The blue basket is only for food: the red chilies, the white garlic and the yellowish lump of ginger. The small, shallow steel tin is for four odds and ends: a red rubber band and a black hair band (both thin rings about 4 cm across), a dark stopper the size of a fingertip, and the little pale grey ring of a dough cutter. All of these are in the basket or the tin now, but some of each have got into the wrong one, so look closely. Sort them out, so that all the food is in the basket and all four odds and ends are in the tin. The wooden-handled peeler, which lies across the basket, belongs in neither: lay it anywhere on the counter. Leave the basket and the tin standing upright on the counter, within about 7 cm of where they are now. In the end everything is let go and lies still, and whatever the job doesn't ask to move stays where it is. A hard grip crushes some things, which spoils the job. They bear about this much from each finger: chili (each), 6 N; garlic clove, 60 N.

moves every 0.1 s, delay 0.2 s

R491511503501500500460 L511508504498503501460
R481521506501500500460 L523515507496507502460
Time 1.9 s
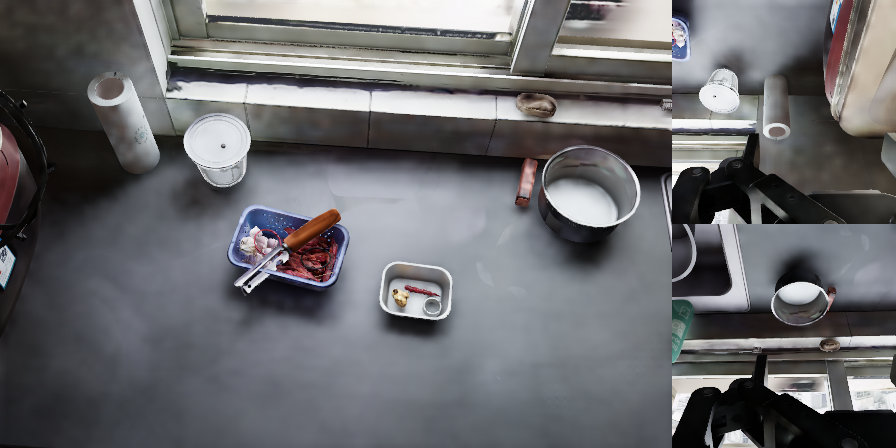C560 R591641336507587550401502511089e561599187 L408643350503588547400500505088e412598200

R472530509502501500460 L534522511495509502460
R466535510502501501460 L541526515495509502471
R464537511502502502460 L543528517495509502486
R473527508502502502463 L533521513496506501495
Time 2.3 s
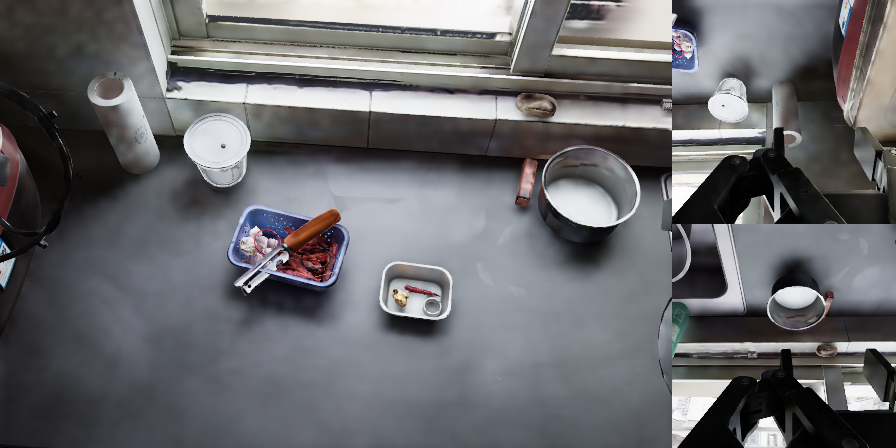C560 R587646337508587549401503511052e561599187 L414647351503590544401498511051e410596203

R473526509502502502476 L533521513496505500500
R472527510502501502492 L534520513497504500500
R467531511503501502500 L539522514497505500500
R473526509502501502500 L533518512497503500500
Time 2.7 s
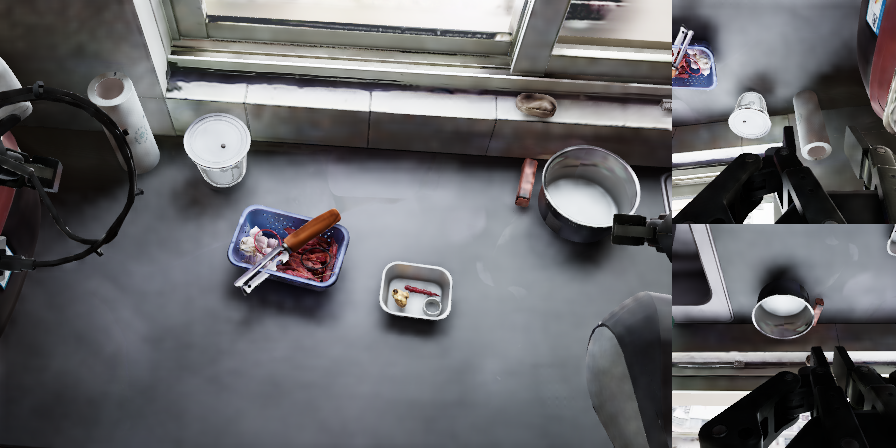C560 R578656339509586550401504511012e561598188 L424654355504592540402496520041e408590210

R472528509502502503500 L535520513497504500500
R471529510502502503500 L536520514496504500500
R467533511502502503500 L541522515496505500500
R473527509 L534516514496503499500
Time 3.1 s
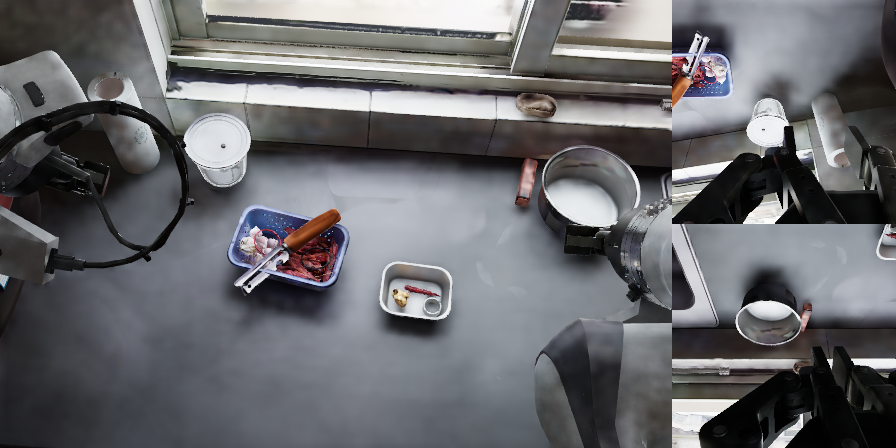C560 R571664341509585552401504512011e562595191 L433661357504593537403495526041e408585217

R472529509 L535517515496503499500
R471530510 L537518517496504500500
R467533511502501502500 L541520517496505500500
R474528509502501502500 L535516515496504500500
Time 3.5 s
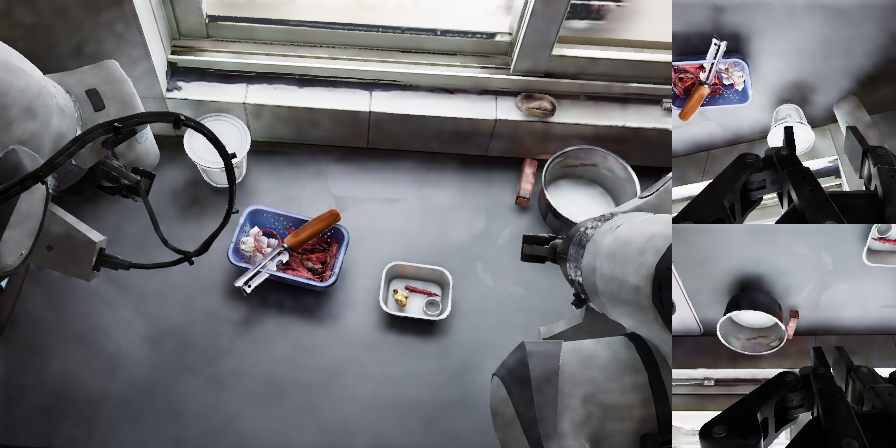C560 R563673344509585552401503512011e560590197 L442667360505594533405494531041e409580226

R479529510e454489530 L536518515496504500500
R483529511502501498500e464486537 L538519517496504500500
R479532513 L542522517496504500500
R481526511501501501500 L536517515496503499500
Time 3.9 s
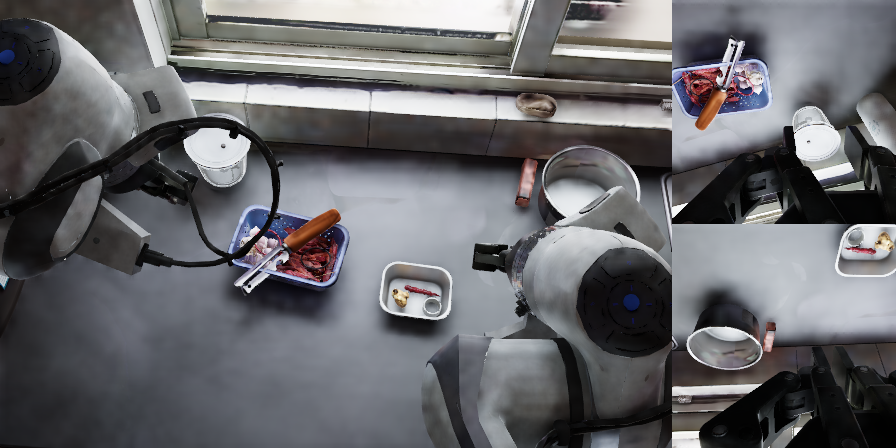C560 R553682346508585553401501513011e552586205 L452673363505595530408493538041e412576237

R479527512501501503500 L537519515496503499500
R477528513501502503500 L538520516496504499500
R474531514501502503500 L542522517495505500500
R479525512500503503500 L535517514496503500500
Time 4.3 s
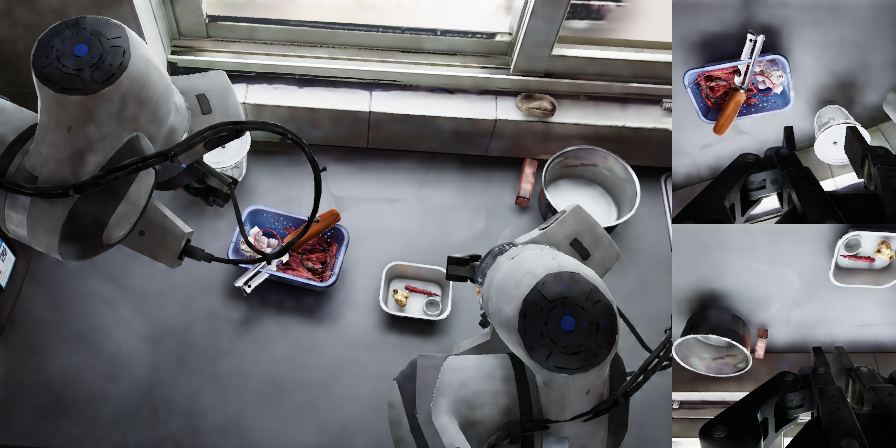C560 R548691347509583554401503512011e546582216 L461679366505596526410493543041e416573248

R481526512500503503500 L536520515496504500500
R482527513501502503500 L537523515496504500500
R482528513502502503500 L536524515496505500500
R482532512501502503500 L536529515495506501500
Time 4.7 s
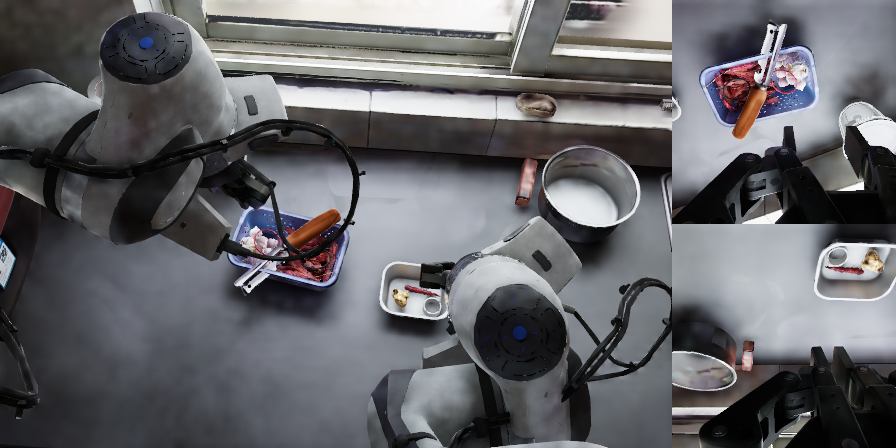C560 R542699349510583555401503513011e542578229 L471686369505597522413494549041e420572259

R483534512501502503500 L535533515494508502500
R486525512501501503500 L528527514496507502500
R489522511501501503500 L523528513496508502500
R491520510502501503500 L518527512496509502500
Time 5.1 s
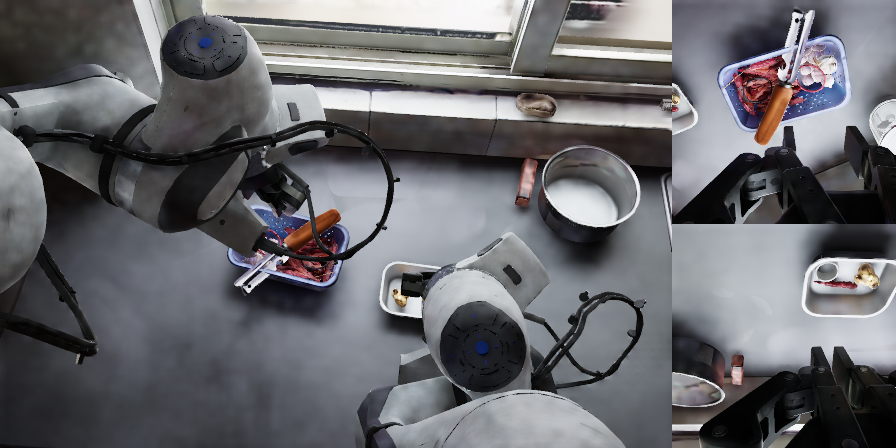C560 R538709351511583555401503514011e536579244 L480694370505599516416496554041e425573270

R493516508502501502500 L513522510497509502500
R495514507 L511520509497510503500
R497511506e490507520 L509518507497510503500
R498509507e489508516 L508515506498509503500
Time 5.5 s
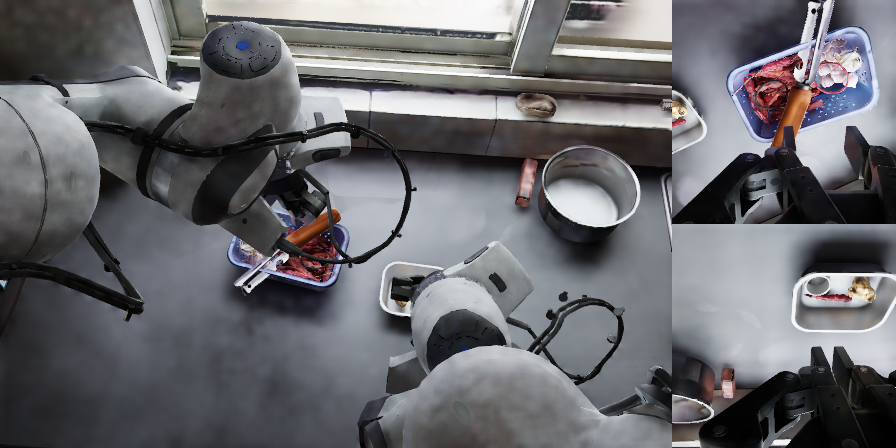C560 R535716353509582556401501515011e531581254 L485702372505599510419498559041e429575280

R499506506503501501500 L505512505498507502500
R501503507503502500500 L504510505498507502500
R501503506503502500500 L503508505498508503500
R501503506503501499500 L502508504497509503500
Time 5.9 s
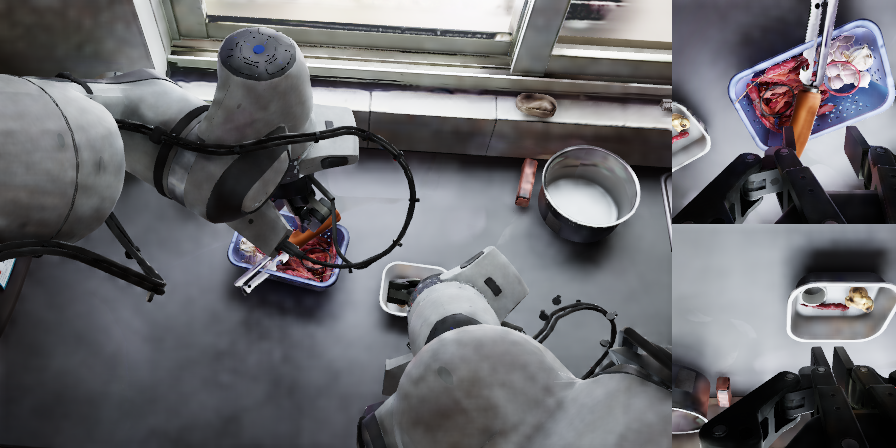C560 R534719353509582556401500515011e530582259 L487708372504600507423498564041e432577285

R501503506503501499500 L502507503497508503500
R503502507503501499500 L502506503495510503500
R503501507503501498500 L502506503494511504500
R503500507503501498500 L501503504496509503500
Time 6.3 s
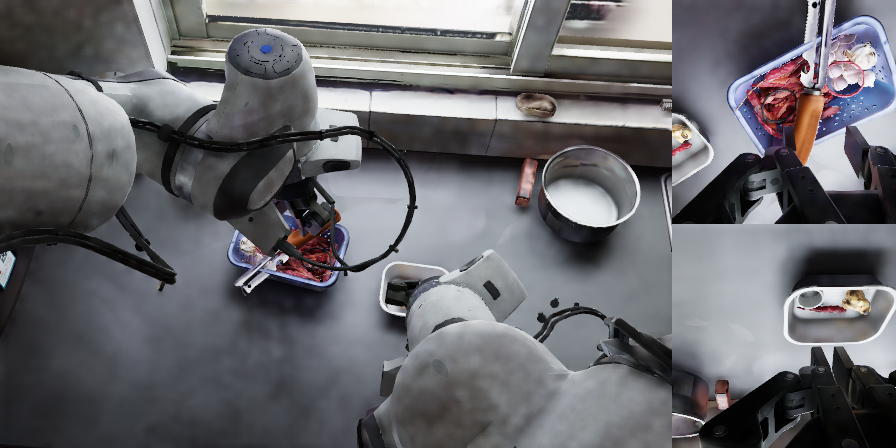C560 R534720353508582556401499516011e530582260 L488711373503600504428499570041e433579288

R503500507502500498500 L502502504497506502500
R502500506 L501500504498504501500
R503500506 L500499502499503501500
R503500505 L499498502499503501500
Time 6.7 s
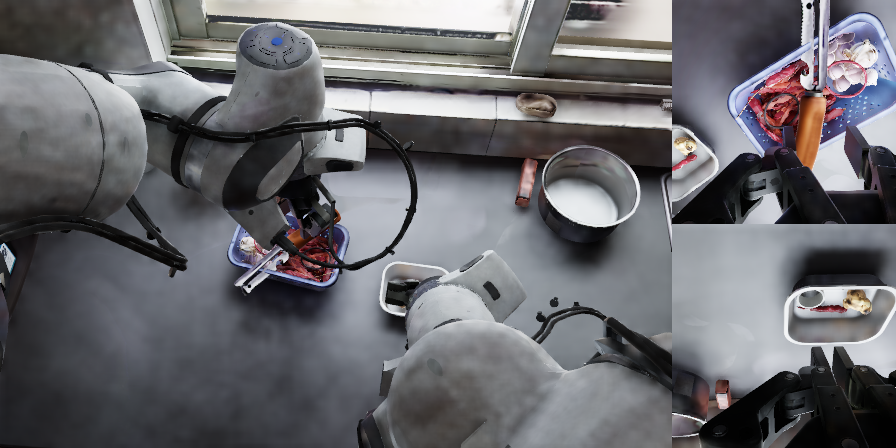C560 R534720353508582557401499516011e529583260 L488712373501600501432500573041e434580290

R502500503 L499498502
L499499502
L499499502
L499501502
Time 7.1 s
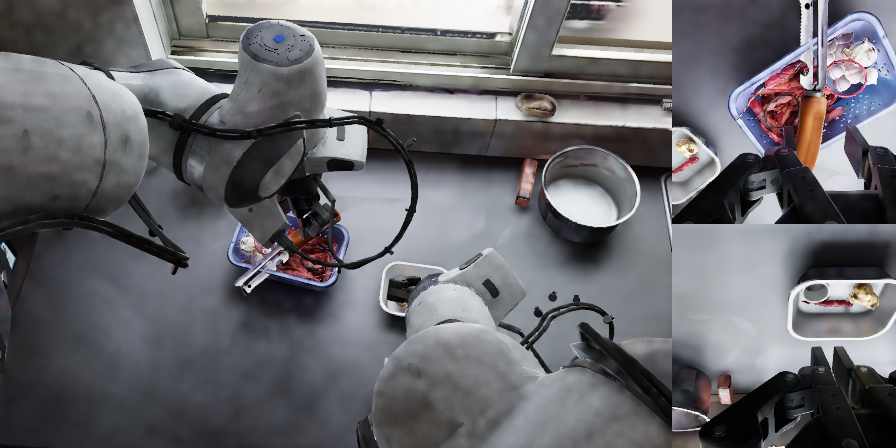C560 R535720355510581558401501516011e526584260 L488711373501600500434501575041e434580291

hold
hold
hold
hold
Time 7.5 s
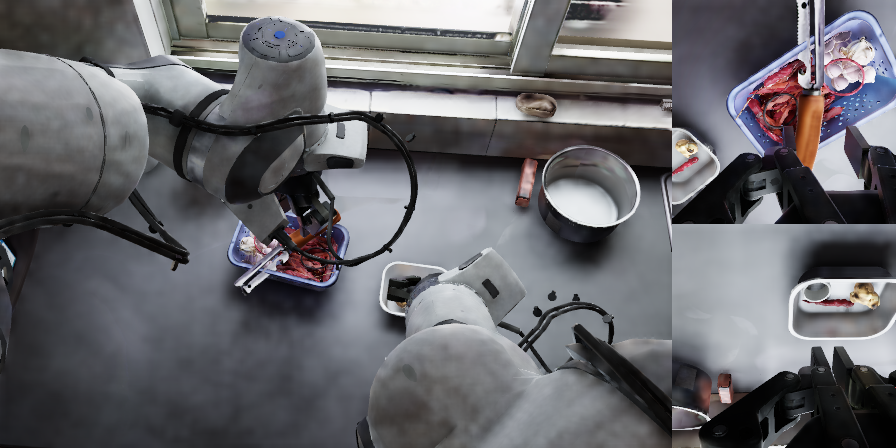C560 R535720355510581558401501516011e526584260 L488711373500600499434501575041e434580291

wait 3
R497505499 L500507500500501500500
R495511499 L500514500500502500500
R495516500 L501522500
R497518501 L502525500501503500500
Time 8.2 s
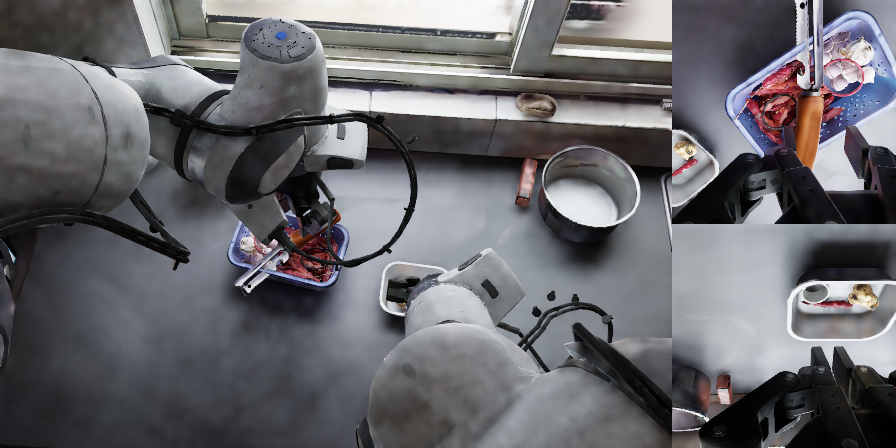C560 R534721354509581558401500516011e526585261 L488712373500600499435500576041e434580292

R501514503 L502521501
R503514504502500498500 L502519501
R503514505502500497500 L502515501
R503515505502500497500 L502513501
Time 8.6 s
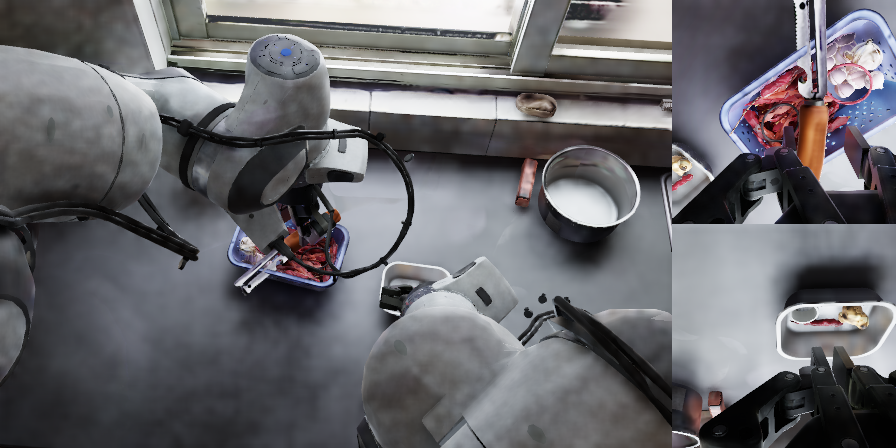C560 R532725353507582557401498515011e524586265 L488718373499600499437500577041e435582295

R504512505502500497500 L501509501
R504511505502500497500 L501508501
R504510505 L501509501
R503510505 L501509501
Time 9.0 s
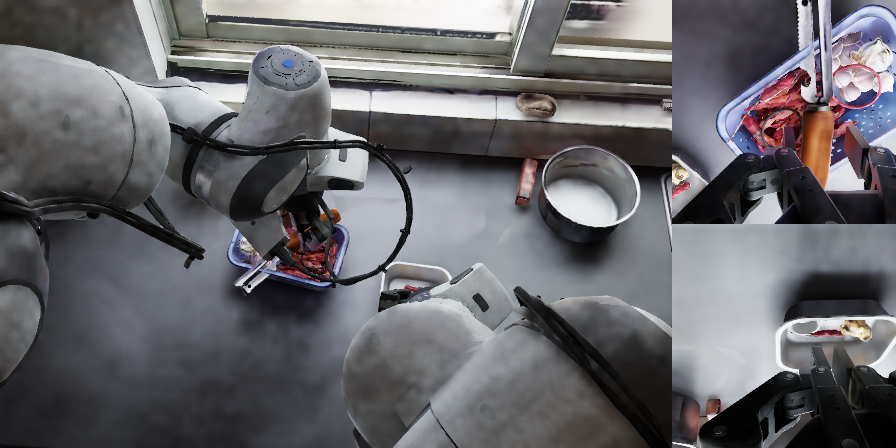C560 R532728353507582557401498515011e521590267 L488722373499600499437500578041e436584298

R503509505 L500509501
R503509505 L500509501
R503507504 L500507502
R503505504 L500505502
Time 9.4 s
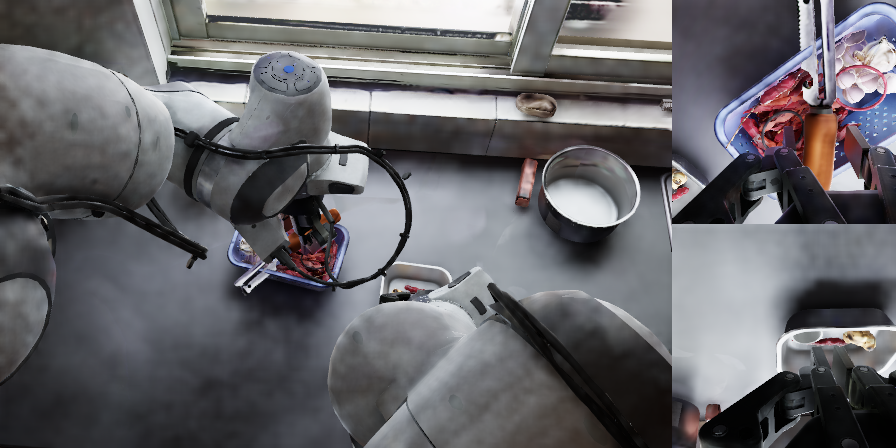C560 R532730354508582557401499515011e518592269 L488724373499600498438501578041e437584299

R503504504 L500503502502498499460
R502503504 L499502502502498499460
R503502504 L499502502502498499461
R502502504 L498502501501498500475
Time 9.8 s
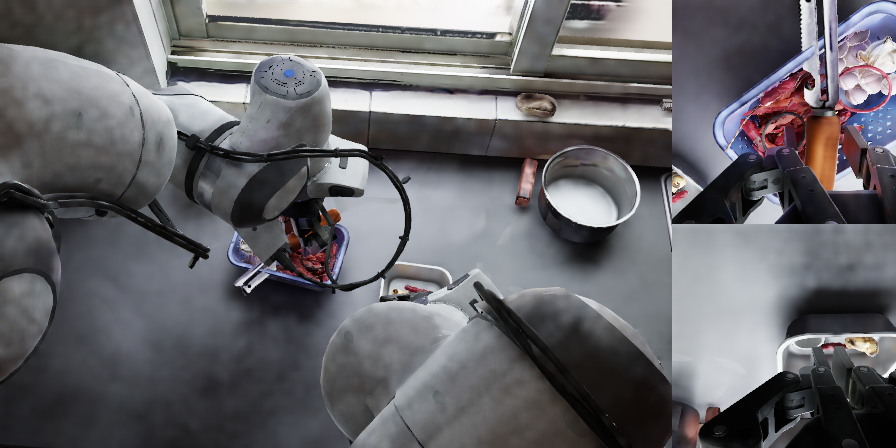C560 R532732354508582557401499515011e517593270 L488725373499600499438501578032e437585299

R502501503 L498502499501498500476
L499502498500499500476
L499502497
L499502497
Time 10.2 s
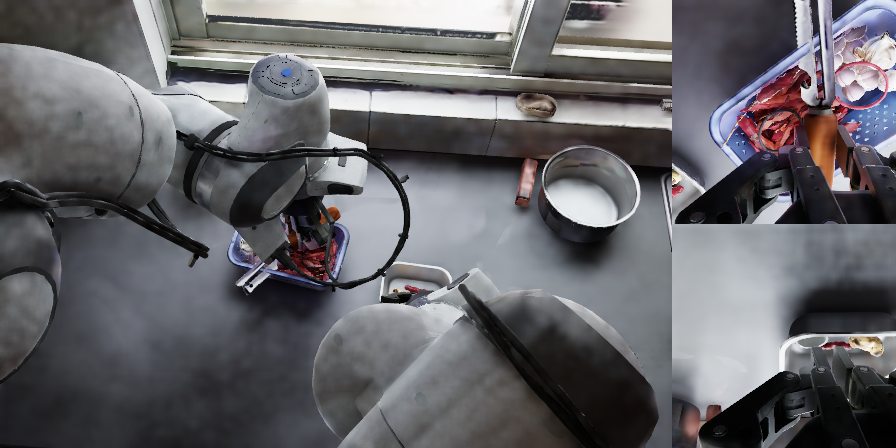C560 R533732355509581558401500515011e515595270 L488725374500600500437500578024e437585300

L499502497
L499502497
L499502497
L499502497
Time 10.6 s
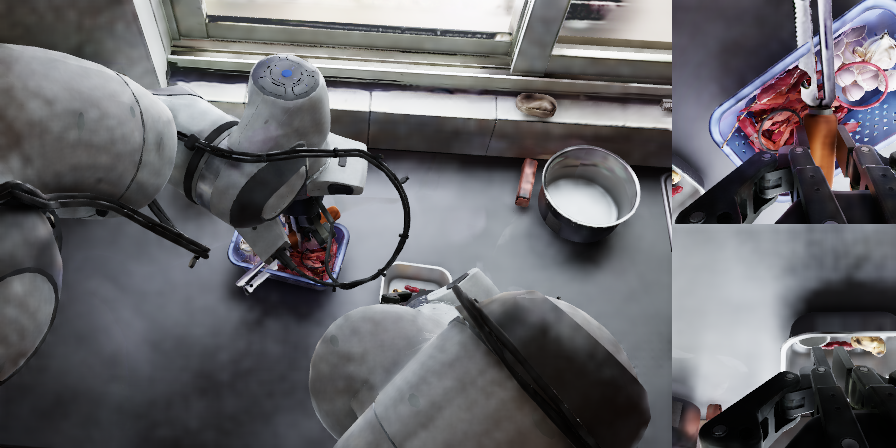C560 R533732355510581558401501515011e515595270 L488725374500600500437500578024e437585299

L499502497
L499502497
L499502497
L499502497
L499502497
L499502497
L499502497
L499502497
L499502497
L499502497
L499502497
R500502499 L498491496
R500505499 L496480496
R500507499 L485471491
R500508499 L473463487499499501490
R501508500 L466459482
R502508500 L459465478497500501490
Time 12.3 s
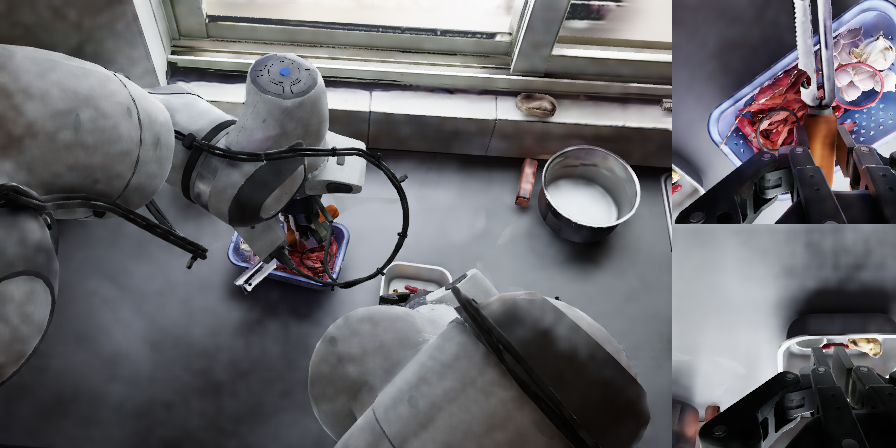C560 R532733355509581558401500515011e515595270 L487723374500600500437499577024e436584298

R504508501 L456473474496502501490
R504508502 L453481472496502502490
R504508502 L465486477496502501490
R504508502 L466488477496502501490
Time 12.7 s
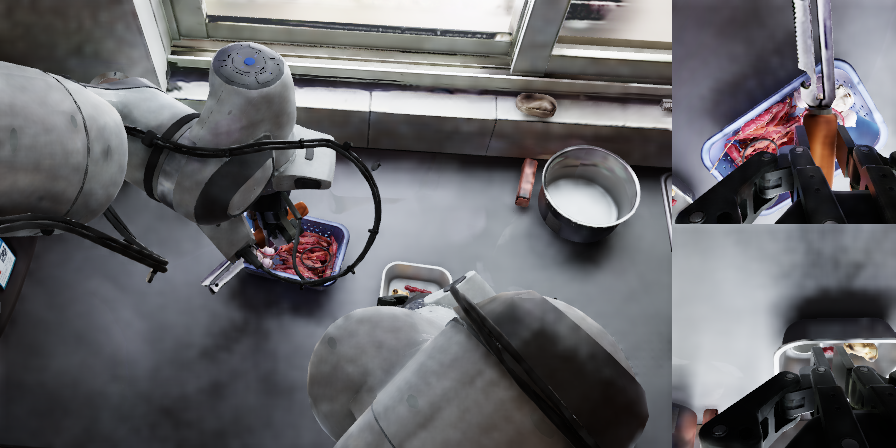C560 R532733354508581558401499515011e515595270 L476717370496600500435498576024e432579290

R504508502 L464488477496503501490
R504508502 L459488476496503501490
R504507503 L466487480496503500490
R502505504 L464486480497503501490
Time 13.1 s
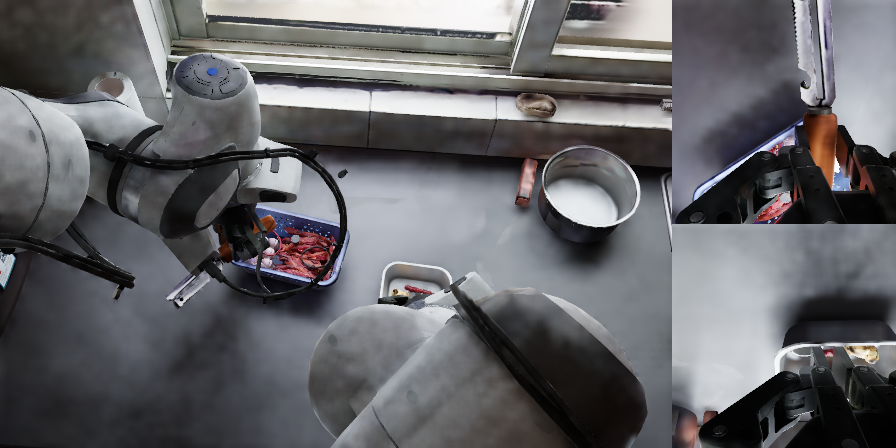C560 R532734354508581558401499515011e515596271 L465717365494600497435498576024e429577285

R499501505 L463486479496503501490
R496499504 L458486477496503502490
R496497503 L466486481497503501490
R496496502 L465494482497503502490
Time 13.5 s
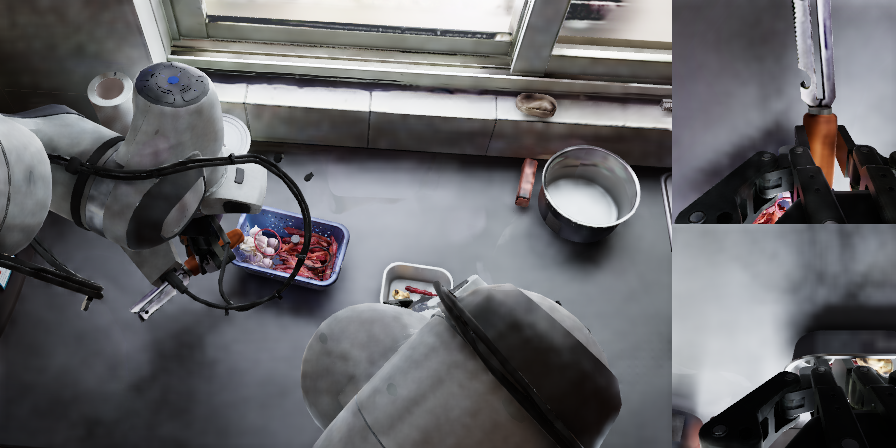C560 R534736354510581557401501516011e513598272 L454717360492599494435499576024e426575281

R497496501 L464502481497504502490
R497496501 L461509481497504503490
R497496501 L470519486498504502490
R497497501 L480524493499504501490
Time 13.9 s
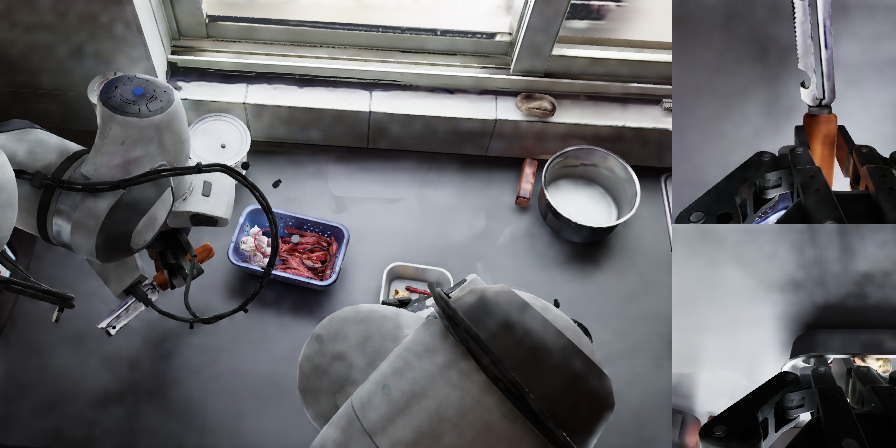C560 R533736354510581558401501516011e512598272 L444719355489599491434500575024e424574278

R498497500 L490526498499504500490
R498497500 L494524501499504500490
R498497500e498500495 L496521504499503500490
R498497500e498500495 L496518505
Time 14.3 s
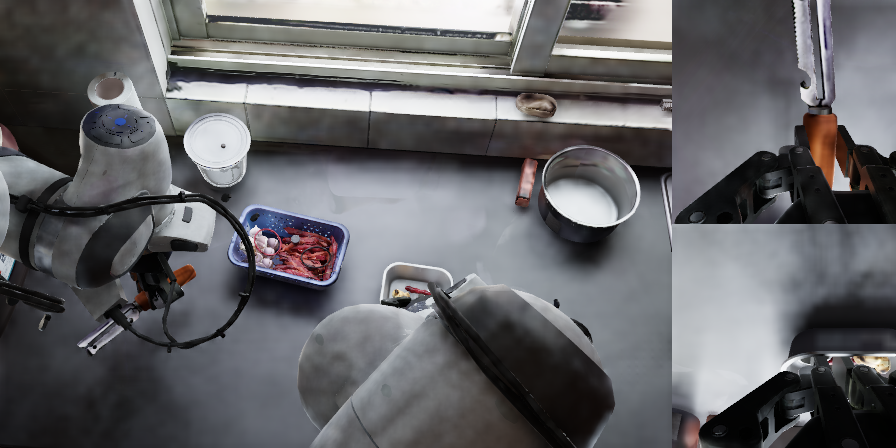C560 R533736355510581558401501516011e512598272 L438726351488599490435500576024e423575281

R499497500 L497514506
R501498500 L497507506
R501500498 L497505507
R502501498 L497504508
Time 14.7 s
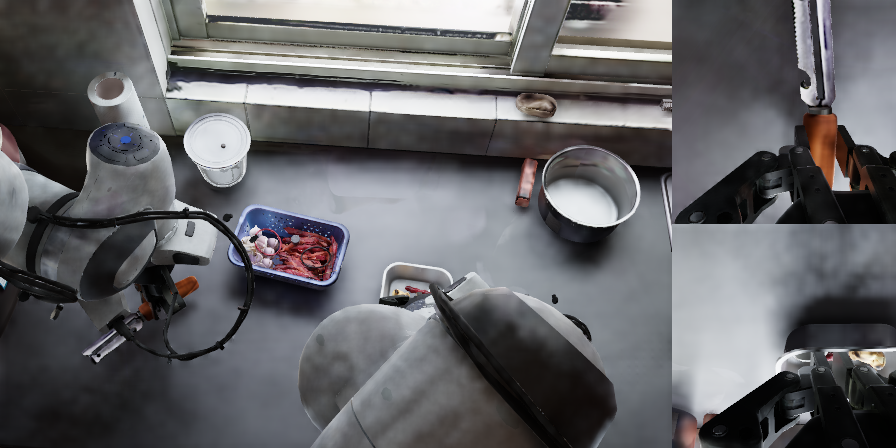C560 R532735355509581558401500515011e512598272 L438732350488599490436501577024e424577287

R503501498 L497504508
R504501498 L497505508
R504502498 L497506508
R502502498 L498505508
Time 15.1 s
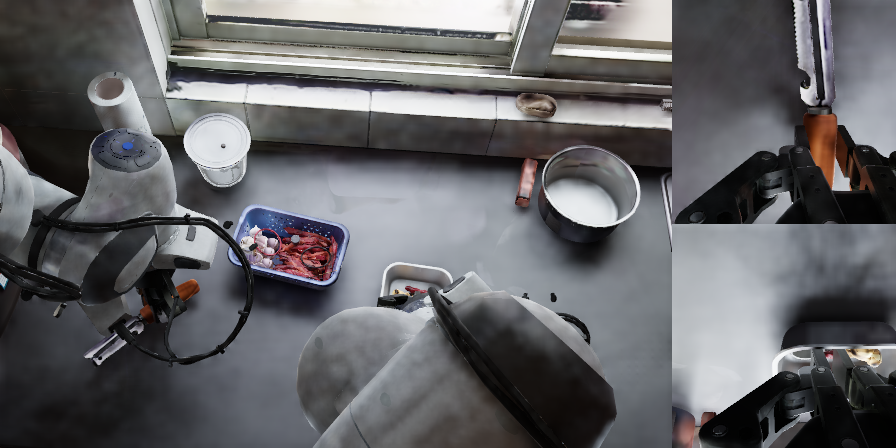C560 R532735355509581559401500515011e512598271 L438734350488599490436501577024e425578289

R501502499 L498503508
R500501500500500500489 L498501509
R500501500500500500489 L498499509
R500500500500500500489 L498498510
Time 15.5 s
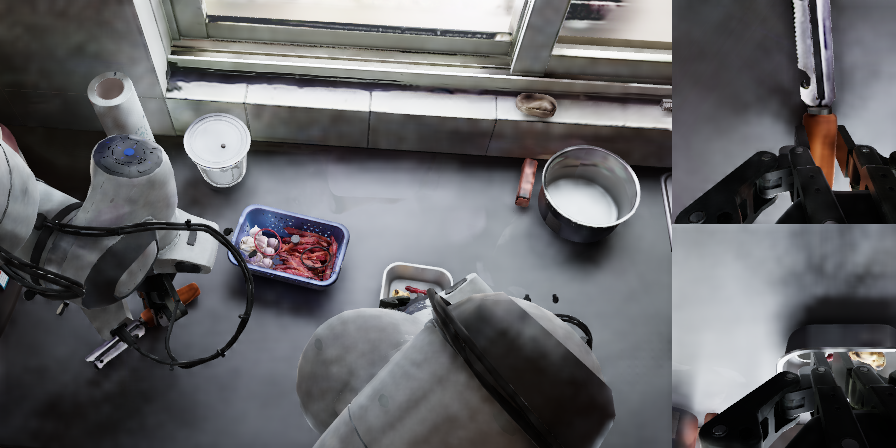C560 R533735354509581558401500515011e512598271 L438737350488599489436501577024e425579291

L498497510
L498497510
L498498508
L498499504
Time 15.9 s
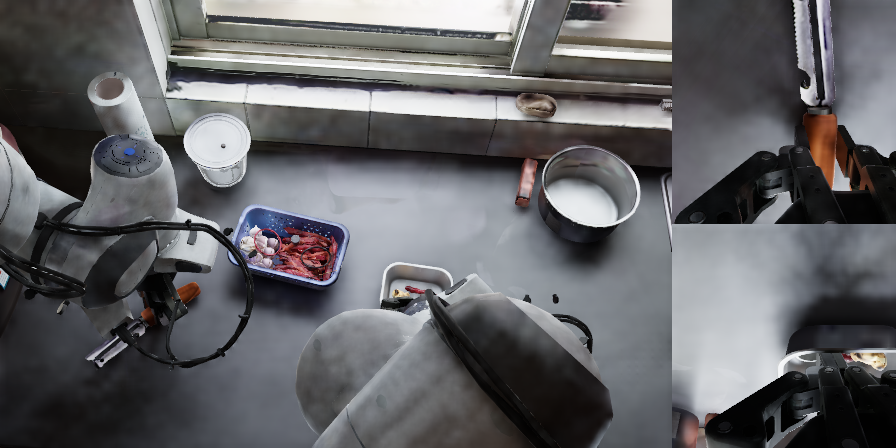C560 R533735354509581558401500515003e512598271 L438736351488599490437500577024e425579292

hold
hold
L502499498
L502499498
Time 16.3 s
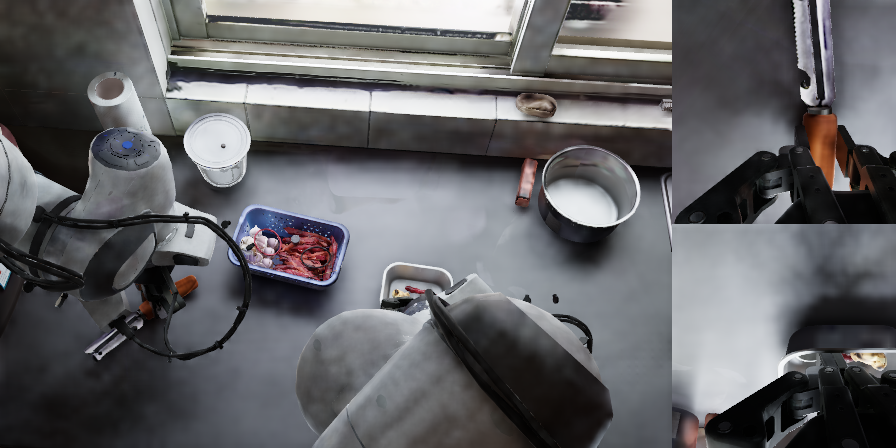C560 R533735354509581558401500515003e512598271 L437736353488599490436500577024e425579292

hold
hold
hold
hold
